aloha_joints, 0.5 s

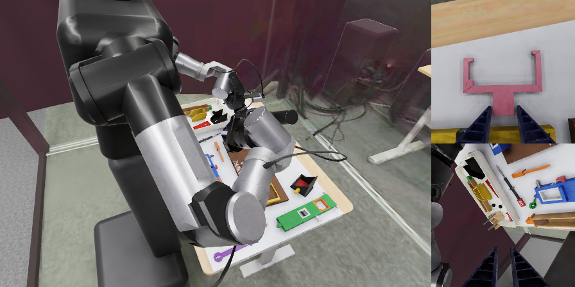R joints -19 -54 30 -118 -91 60 -28, 244 -47 229, 0 75 -66, -49 -57 -65, 17. L joints -36 28 -44 -66 24 46 56, 474 169 14, 49 -9 -87, -18 -98 0, 31. Camera -19 -605 821, 26 64 -72, 92 -38 0
[-0.630, 0.490, -0.770, -1.148, 0.418, 0.798, 0.974, 0.30, -0.324, -0.948, 0.526, -2.067, -1.589, 1.044, -0.483, 0.16]

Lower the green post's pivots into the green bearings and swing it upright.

[-0.592, 0.541, -0.763, -1.285, 0.404, 0.871, 0.938, 0.30, -0.350, -0.967, 0.526, -2.026, -1.570, 1.068, -0.535, 0.64]
